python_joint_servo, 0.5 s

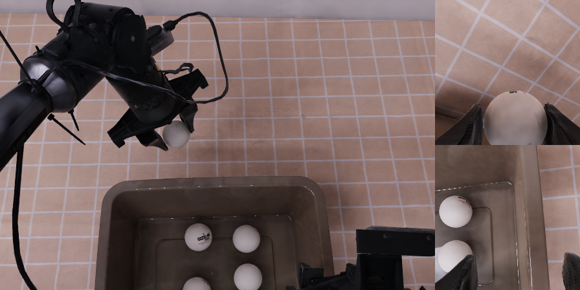R joints 64 63 -30 -32 44 83, 176 -141 124, 47 15 -87, 2 -99 -16, 53. L joints -24 120 -98 -16 69 -55, 373 62 99, -4 -24 -97, 58 -80 17, 39. Camera 91 -8 709, 40 1 -92, 3 -100 0
right.servo_j([1.109, 1.101, -0.532, -0.566, 0.774, 1.457])
right.gripper.move(0.053)
left.servo_j([-0.422, 2.088, -1.716, -0.286, 1.207, -0.964])
left.gripper.move(0.039)

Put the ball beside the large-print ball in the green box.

right.servo_j([1.098, 1.016, -0.470, -0.571, 0.762, 1.441])
right.gripper.move(0.054)
left.servo_j([-0.421, 2.088, -1.718, -0.286, 1.207, -0.964])
left.gripper.move(0.034)
